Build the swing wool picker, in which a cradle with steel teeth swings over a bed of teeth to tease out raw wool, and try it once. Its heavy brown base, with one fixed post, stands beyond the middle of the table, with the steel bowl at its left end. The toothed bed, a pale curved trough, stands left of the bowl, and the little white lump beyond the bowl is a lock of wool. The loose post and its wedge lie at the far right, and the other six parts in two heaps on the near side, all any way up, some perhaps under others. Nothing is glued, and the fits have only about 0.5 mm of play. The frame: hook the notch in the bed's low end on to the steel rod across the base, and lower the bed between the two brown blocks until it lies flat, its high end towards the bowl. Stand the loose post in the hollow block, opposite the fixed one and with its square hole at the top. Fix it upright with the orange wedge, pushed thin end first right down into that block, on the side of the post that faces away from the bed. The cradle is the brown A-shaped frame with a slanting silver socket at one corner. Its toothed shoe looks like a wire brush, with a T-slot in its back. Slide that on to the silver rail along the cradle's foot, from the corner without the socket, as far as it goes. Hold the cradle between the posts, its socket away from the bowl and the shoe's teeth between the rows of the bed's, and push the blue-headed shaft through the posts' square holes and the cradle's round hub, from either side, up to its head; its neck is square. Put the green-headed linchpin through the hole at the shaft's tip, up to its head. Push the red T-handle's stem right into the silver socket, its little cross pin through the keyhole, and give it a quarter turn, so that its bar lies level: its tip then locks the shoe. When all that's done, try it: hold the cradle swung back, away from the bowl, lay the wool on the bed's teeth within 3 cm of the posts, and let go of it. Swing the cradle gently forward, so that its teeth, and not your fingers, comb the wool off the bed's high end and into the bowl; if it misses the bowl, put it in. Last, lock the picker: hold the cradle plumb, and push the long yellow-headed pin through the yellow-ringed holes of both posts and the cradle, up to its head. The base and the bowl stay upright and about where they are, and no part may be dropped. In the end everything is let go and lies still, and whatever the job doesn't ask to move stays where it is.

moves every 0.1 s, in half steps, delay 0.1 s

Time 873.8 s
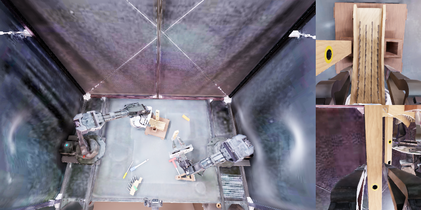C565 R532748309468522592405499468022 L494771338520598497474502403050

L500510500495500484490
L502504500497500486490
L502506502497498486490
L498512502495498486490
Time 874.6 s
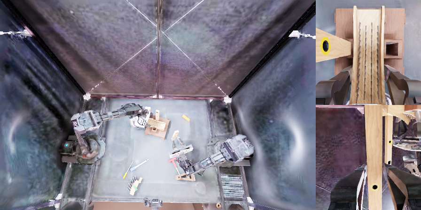C565 R532748309468522592405499468022 L494773338529596495473503404050

hold
L500498502500500500514
L500498502500500498509
L500500500500500498505
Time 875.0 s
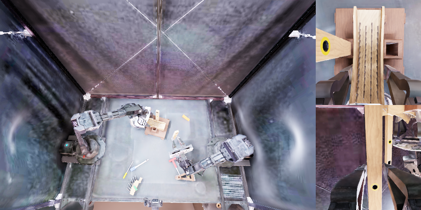C565 R532748309468522592405499468022 L494773338529595495473503404059

hold
hold
hold
L498498502
L500498502
L500496504
L500496502
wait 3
L496478502
L488462503
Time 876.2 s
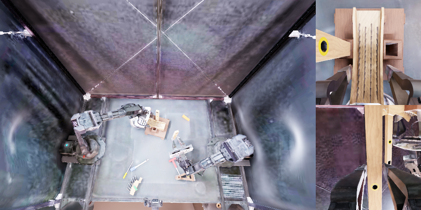C565 R532748309468522592405499468022 L494772338529595494473502404058

L482436507
L478420509
L479428485502502502500
L482442463502504504500
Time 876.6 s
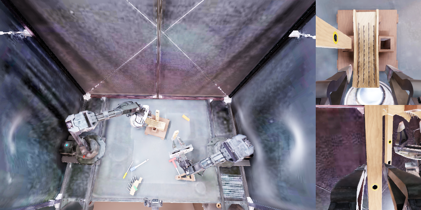C565 R532748309468522592405499468022 L490762338529596494473502404058

L489468439504510506500
L492488416504512508500
L491504408505514510500
L495502438502510506500
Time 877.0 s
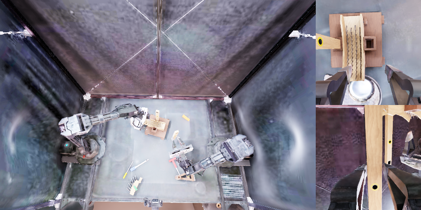C565 R532748309468522592405499468022 L488758325525597495466504406058

L493506440502508508500
L487506435503508510500
L488506417505512510500
L490506432502512508500
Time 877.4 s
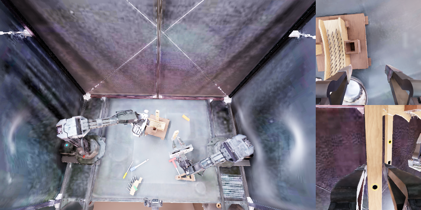C565 R532748309468522592405499468022 L487758315521598495463504407058

L490506432502510508500
L488506429505510510500
L487508415505512512500
L490506432502510508500
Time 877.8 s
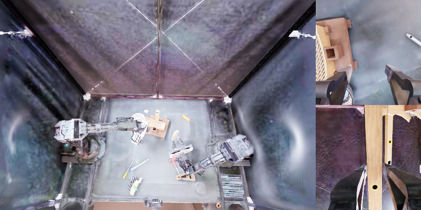C565 R532748309468522592405499468022 L486759303516599496457504410058

L489508435502510508500
L486508431505510510500
L488508417505512510500
L490508432504512508500
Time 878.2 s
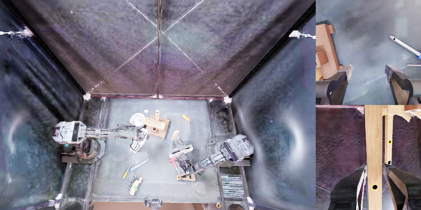C565 R532748309468522592405499468022 L484759291512599497452503412058

L491508436504510508500
L490508432505510510500
L489510414505512512500
L494510432505510510500
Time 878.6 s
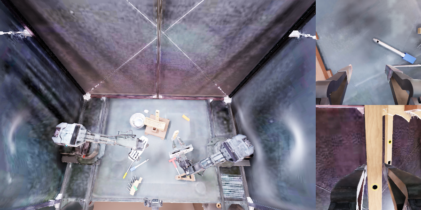C565 R532748309468522592405499468022 L482759280508600498447503415058

R494494504500502498490 L497510434505510510475
R488490509502506498490 L494510430505510510475
R485486511500508498490 L493510414505512510485
R486490507500508498490 L495510434504510508500
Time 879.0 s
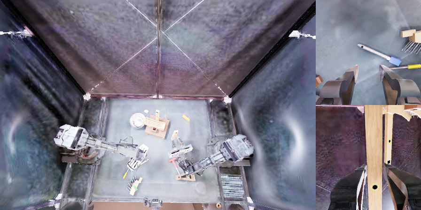C565 R531747309470522593405500470022 L480760268503600500442502418034

R475484513500512494490 L495510434505510510500
R459476520500518492490 L494510430505510510500
R449470527500522492490 L491510414505512512500
R463478522500518494490 L492510432504510508500
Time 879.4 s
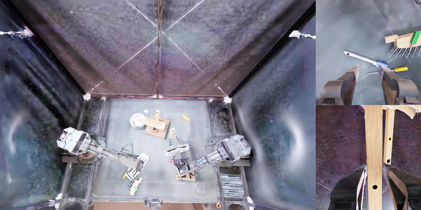C565 R525743312480523595403505478022 L479760256499600502437501422033

R459480522500518494490 L492510432504510508500
R449480527500522492490 L492510426505510510500
R440478533499526490490 L489510412505510510500
R455482526500520494490 L490508430504510508500
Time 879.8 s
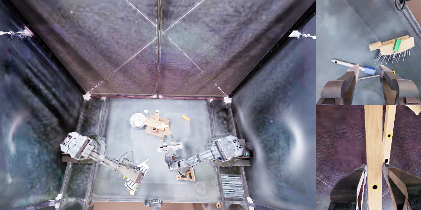C565 R516739317495523597401511492022 L477761243494600505432499426033

R455488524500520494490 L490508432504510508500
R449490525500522492490 L492508426505510510500
R443490529500524492490 L489508412505510510500
R459490526500518496490 L488508431504508508500
